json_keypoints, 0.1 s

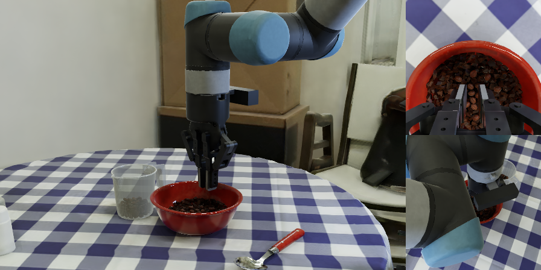R 565 -205 83, 0 0 -100, -88 48 0, 13. Camera 272 524 351, 37 -90 -23, -92 -38 0
{"arm": {"points": [565.6, -205.3, 203.0, 579.7, -213.3, 82.9, 550.6, -197.3, 83.0]}}

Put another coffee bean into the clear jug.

{"arm": {"points": [563.6, -207.3, 197.9, 577.8, -215.6, 77.9, 548.9, -199.6, 77.9]}}
